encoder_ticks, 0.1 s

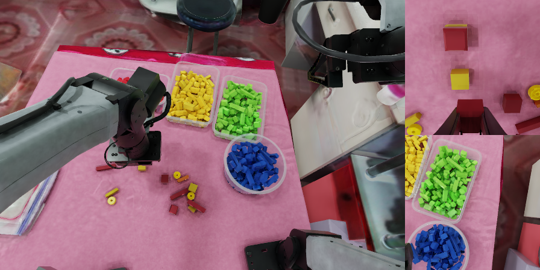R joints -12 77 99 -83 -5 -10, 280 -277 313, 48 -1 -88, -1 -100 0, 98. L joints -30 96 65 -59 0 -25, 253 85 71, 1 -1 -100, -9 -100 1, 17. Camera 66 12 560, 43 -15 -89, -14 -99 9
1907,2930,3172,1103,1987,1932,98,1707,3138,2790,1382,2051,1769,17

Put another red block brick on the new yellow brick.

1907,2930,3172,1103,1987,1932,98,1727,3154,2780,1397,2053,1783,11
